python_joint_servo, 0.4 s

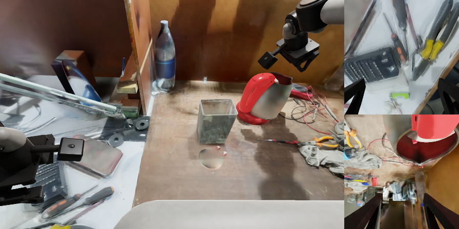R joints -93 38 -92 -66 -15 16 -75, 589 -363 263, 13 -55 -83, 98 17 3, 53. L joints -106 111 -115 -134 -6 30 -68, 226 349 181, -1 5 -100, -97 -26 0, 89. Torso joints 640. Base. Camera 66 61 557, 70 0 -72, 0 -100 0
right.servo_j([-1.618, 0.662, -1.609, -1.153, -0.253, 0.283, -1.301])
right.gripper.move(0.053)
left.servo_j([-1.842, 1.940, -2.003, -2.341, -0.104, 0.524, -1.184])
left.gripper.move(0.089)
torso.move(0.640)
base.move(0.000, 0.000, 0.000)

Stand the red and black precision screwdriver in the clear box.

right.servo_j([-1.616, 0.747, -1.598, -1.213, -0.174, 0.268, -1.265])
right.gripper.move(0.052)
left.gripper.move(0.090)
